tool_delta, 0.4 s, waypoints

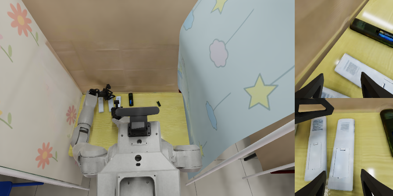R -301 1301 725, -16 61 78, 99 11 12, 49. L -358 1295 865, 68 64 35, 52 -9 -85, 51. Camera 1372, -2 84 54, 100 3 0

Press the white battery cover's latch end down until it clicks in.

R502498499502501500501 L506499496500502500501
